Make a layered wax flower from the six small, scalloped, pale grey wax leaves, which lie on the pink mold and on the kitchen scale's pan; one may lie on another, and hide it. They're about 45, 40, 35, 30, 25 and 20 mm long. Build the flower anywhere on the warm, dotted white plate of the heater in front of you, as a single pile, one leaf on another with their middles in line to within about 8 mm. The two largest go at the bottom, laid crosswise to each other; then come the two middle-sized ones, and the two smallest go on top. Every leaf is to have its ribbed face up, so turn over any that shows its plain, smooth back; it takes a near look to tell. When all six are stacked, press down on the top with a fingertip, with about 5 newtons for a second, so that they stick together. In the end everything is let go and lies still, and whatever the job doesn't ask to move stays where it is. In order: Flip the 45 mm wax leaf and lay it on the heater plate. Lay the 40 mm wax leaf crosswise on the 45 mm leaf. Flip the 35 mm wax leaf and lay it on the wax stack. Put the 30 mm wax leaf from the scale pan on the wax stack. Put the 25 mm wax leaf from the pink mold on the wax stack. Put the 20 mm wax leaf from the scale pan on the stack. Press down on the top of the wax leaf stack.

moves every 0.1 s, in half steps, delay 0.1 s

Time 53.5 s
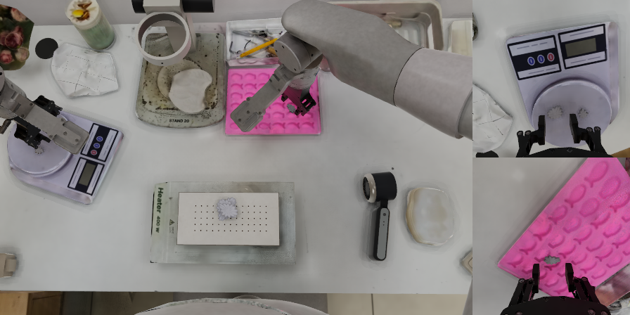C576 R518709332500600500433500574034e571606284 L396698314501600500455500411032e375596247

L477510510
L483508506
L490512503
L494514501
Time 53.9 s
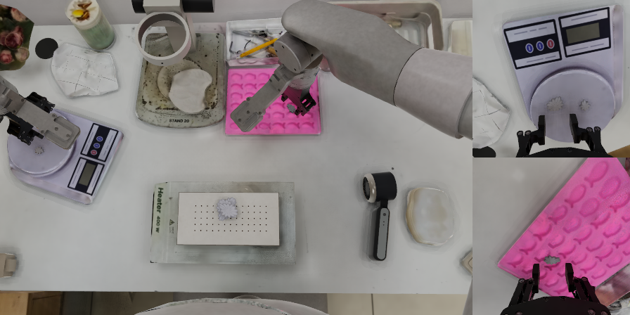C576 R518709332500600500433500574034e571606284 L392699317501600500455501411032e376597249

L494514499500498500500
L494514499
L494514499
L494512501
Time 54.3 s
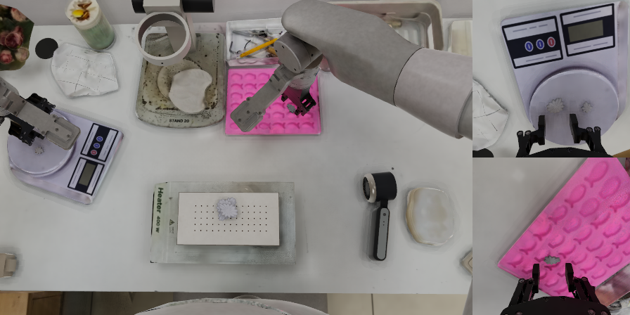C576 R518709332500600500433500574034e571606284 L391702317501600501456501410032e376598250

L496508500
L498504500
hold
hold
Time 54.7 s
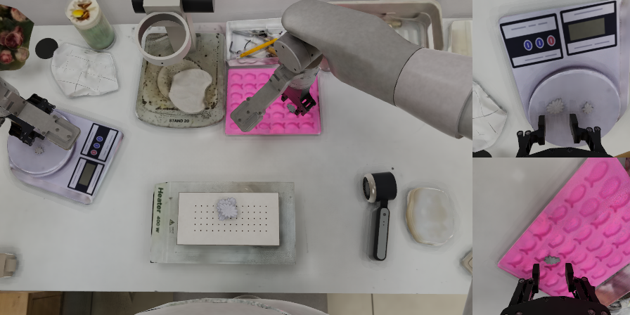C576 R518709332500600500433500574034e571606284 L391703317501600501456501410032e376598250

L502512498500500500507
L506522499500500500507
L504520498500500502505
L502516498
L500516498
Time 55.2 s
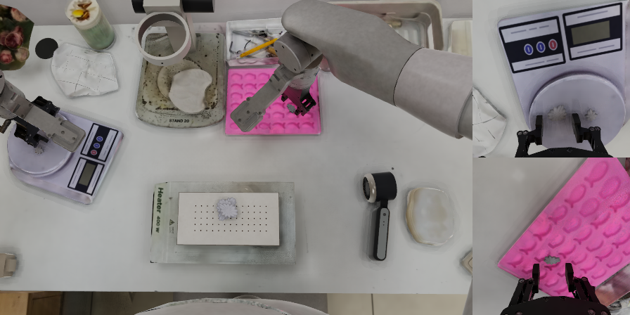C576 R518709332500600500433500574034e571606284 L392706317501600501456501410038e377599251

L498516498
L498512500
L498510500
L498512500e500516500
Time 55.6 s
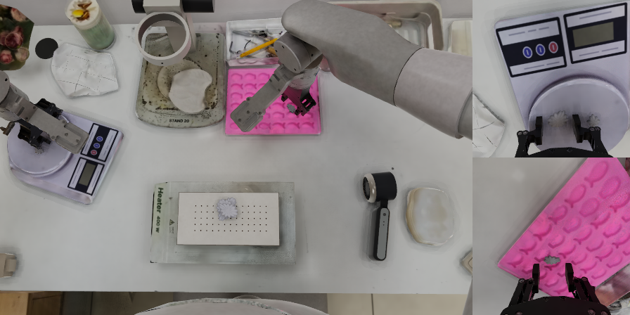C576 R518709332500600500433500574034e571606284 L392708317501600501456501410038e377600252

L498514500e500516500
L497514494
L497512492
L497512492
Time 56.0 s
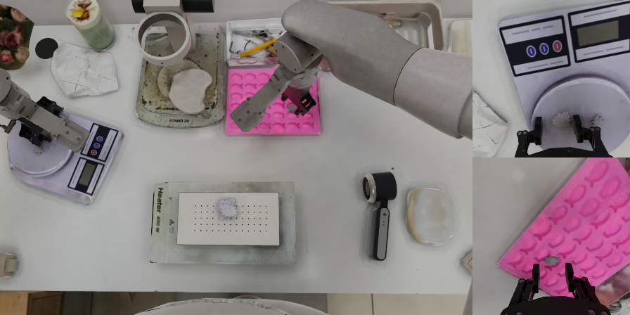C576 R518709332500600500433500574034e571606284 L393708318501600501455502410040e377601252

L497512492
L497512492
L497512492
L497512492
L497512492
L497512492
L497512492
L497512492
L497512492
L497512492
L499508490
L501502488
L501502488498500500494
L499504490498500500494
L499504494498498500488
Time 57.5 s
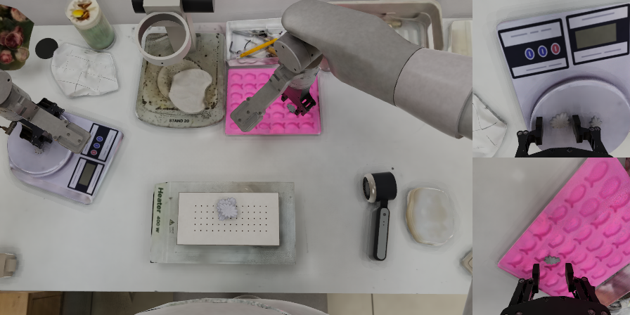C576 R518709332500600500433500574034e571606284 L393708317500600501455501410036e377601252

L498504496498498500488
L498504498498500500488
L498502498500500500488
L498502498500500500488
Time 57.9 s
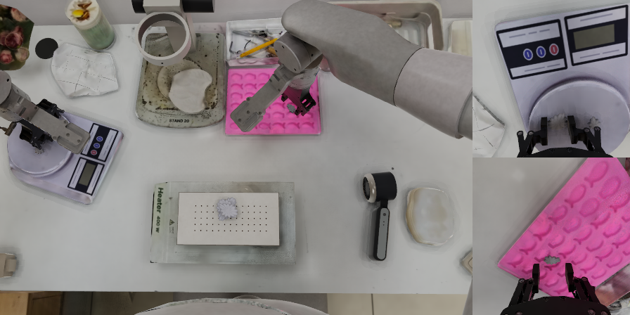C576 R518709332500600500433500574034e571606284 L393709317501600501456501410025e377601252

L498502498500500500494
L498502498500500500494
L498502498500500500494
L500484498500500500504
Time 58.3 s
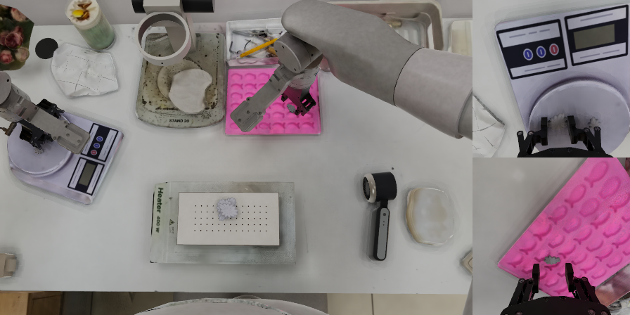C576 R518709332500600500433500574034e571606284 L393709317501600501456501410025e377601251

L500464498
L525446492
L554438483
L567452476
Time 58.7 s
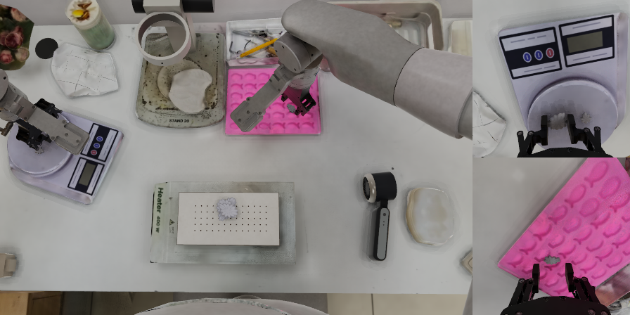C576 R518709332500600500433500574034e571606284 L396702314500600500456500410025e376599249

L565464476
L563472474
L565472476
L565472476500502500500
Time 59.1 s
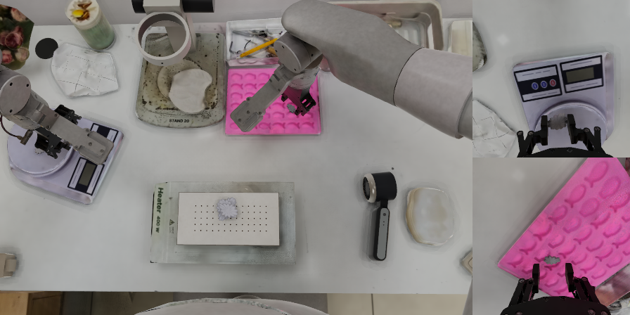C576 R518709332500600500433500574034e571606284 L409696308500600500456500410025e374597246

L565472476
L567472476
L565472474
L565472474
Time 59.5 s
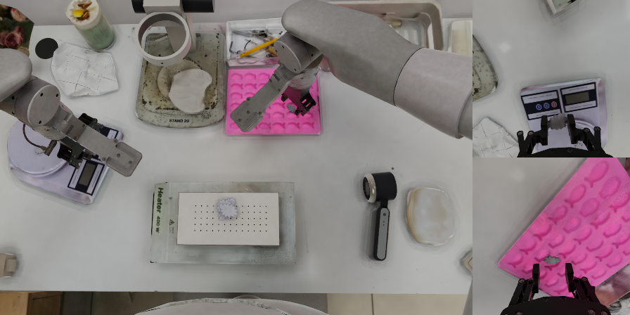C576 R518709332500600500433500574034e571606284 L422691302500600500456500410025e375595247

L565472474e514474519
L565472474502504500500e518470522
L560472478
L565472476
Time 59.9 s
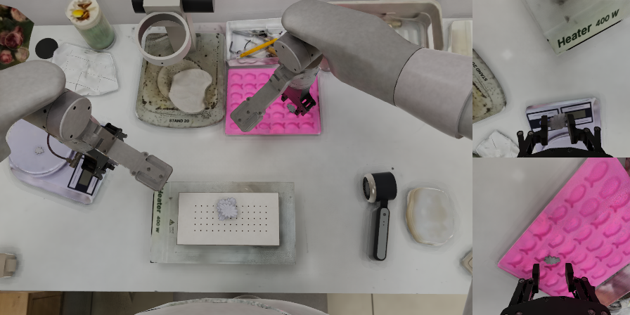C576 R518709332500600500433500574034e571606284 L434686296500600500455500411025e378591251

L567472476
L565474476
L565474474
L565474474e533472533
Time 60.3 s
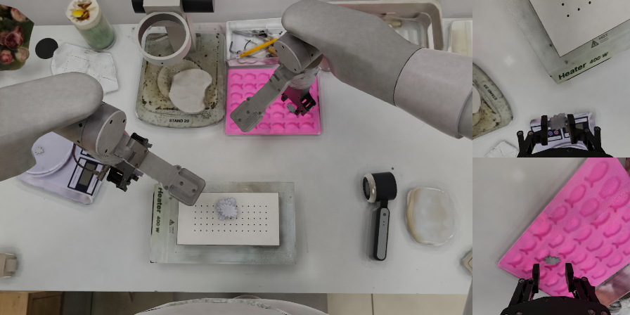C576 R518709332500600500433500574034e571606284 L449681290500600500455500410025e383588257

L565474474e537470534
L561472476502504500500
L565472474
L565474474
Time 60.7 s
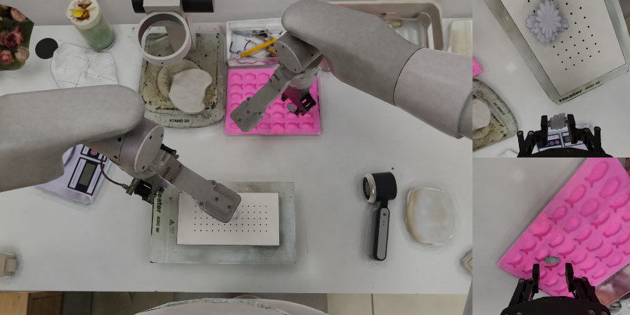C576 R518709332500600500433500574034e571606284 L460677285500600500455500411025e389585264

L565476474
L567476472
L563478474e553482533
L540486484e536478518
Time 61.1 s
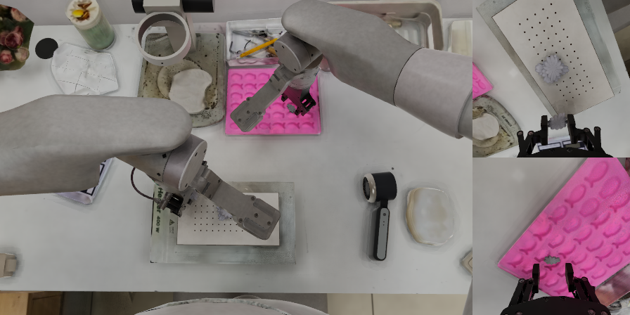C576 R518709332500600500433500574034e571606284 L473672279500600500455500411025e398583271

L531486493
L533484489
L535486487502504500500
L529490489
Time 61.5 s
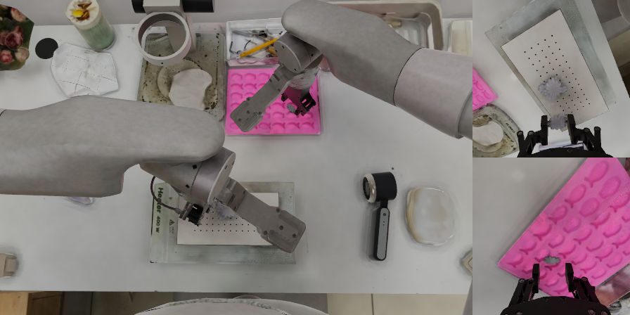C576 R518709332500600500433500574034e571606284 L479670276500600500454500411025e405581274

L523490492
L519492494e520476500
L515498495e518474498
L508504503
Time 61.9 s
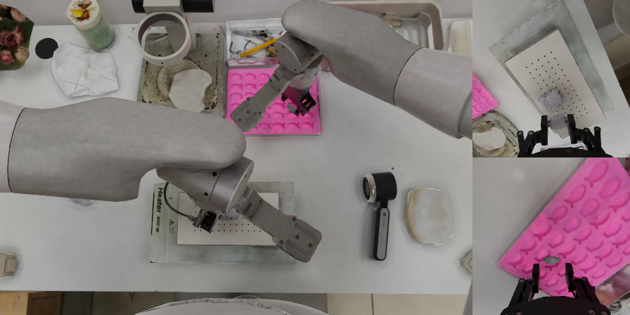C576 R518709332500600500433500574033e571606284 L484669274500600500453500412025e409579276

L508508501
L506508497
L506508497e514480497
L506506497e515470493
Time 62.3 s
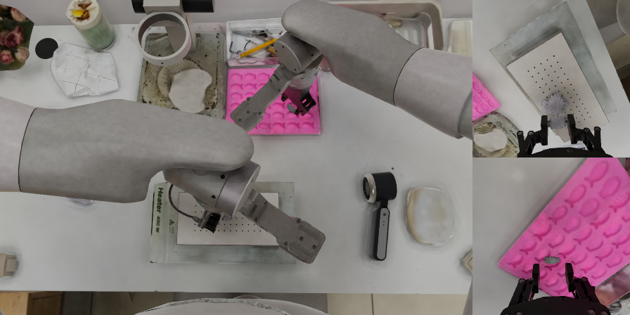C576 R518709332500600500433500574033e571606284 L485671273500600500453500412025e412578277

L501500506
L500498504
L502496502
L502496502
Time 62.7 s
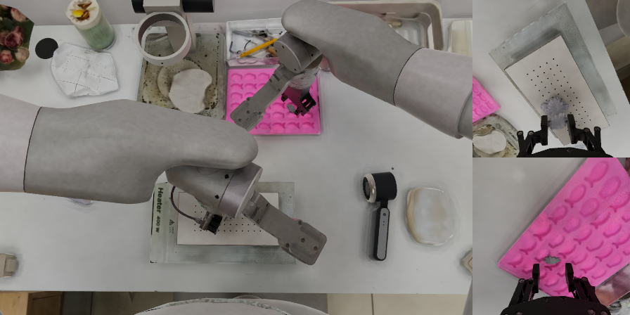C576 R518709332500600500433500574033e571606284 L485671273500600501453500412025e413575276

hold
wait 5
R500512500 L500512498
R500520502 L500522498
R502520498 L498522498
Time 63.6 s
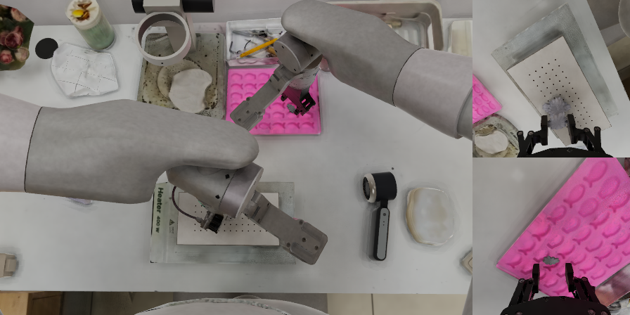C576 R517710332500600500433500574033e571607284 L486672273500600501453501412025e414575276

R502516498 L498518500e510486497
R502514500 L498516502e513478495
R502514498 L495512506
R502512498 L498512502
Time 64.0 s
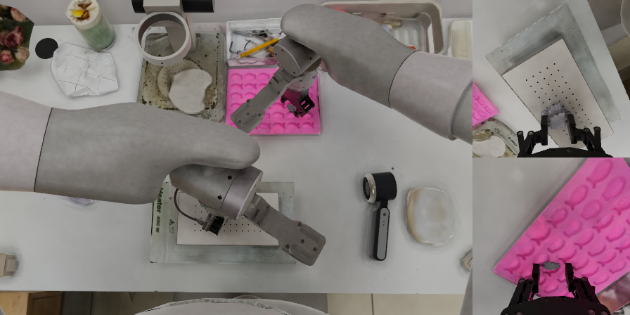C576 R518713332500600500433500574033e570608284 L486675273500600501453501412025e416575277

R502508498e492492503 L498510500
R500510500e492492503 L498510500e511482495
R502506504 L498512500e515476493
R502506502500500500494 L497506506502500500514
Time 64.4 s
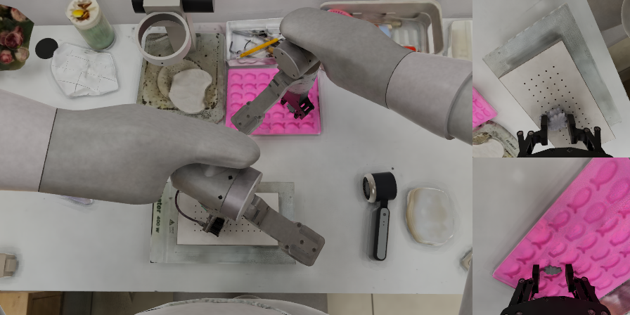C576 R518714332500600500433500574033e569608285 L486677273501600500453500412025e417574277

R502508500500500500494 L498500502500500500509
R502506498500500500488 L498498502500500500506
R502504498500500500488 Le505488494
R502504498500500500488 Le504490496
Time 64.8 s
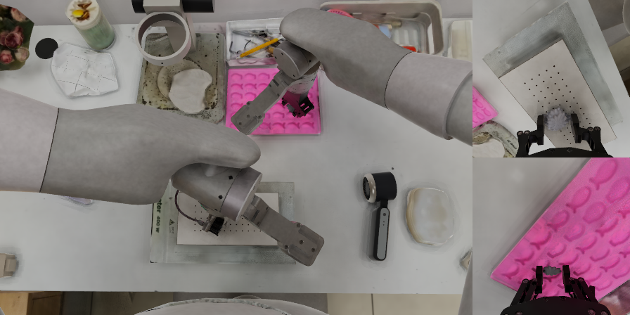C576 R517715332500600500433500574024e569608285 L486678273501600500452500412035e418572276

R502504498500500500488 L498502504
R502504498500500500494
R502502498500500500494
R502502498498500500494
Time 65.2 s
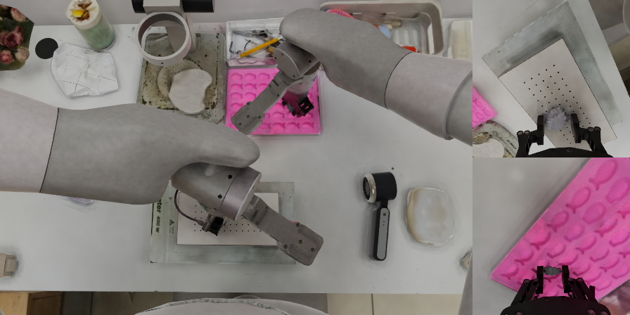C576 R517715332500600501433499574023e569608285 L486678273500600500452500412035e419571276

R502502498498500500504
hold
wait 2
L500480500
L500460500
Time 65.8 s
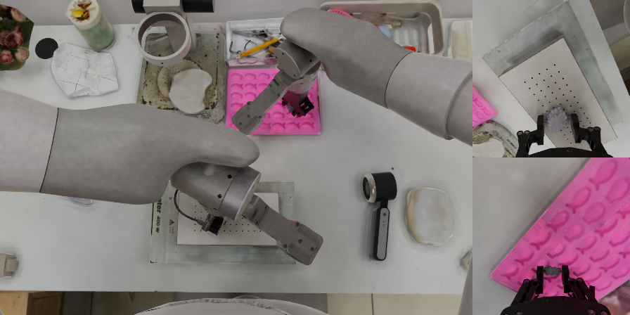C576 R517715332500600500433500574023e569608285 L485677273500600500453500412035e417569274

L481448508500500500494
L458448516500500500494
L460460518502498498493
R502488498 L454490518
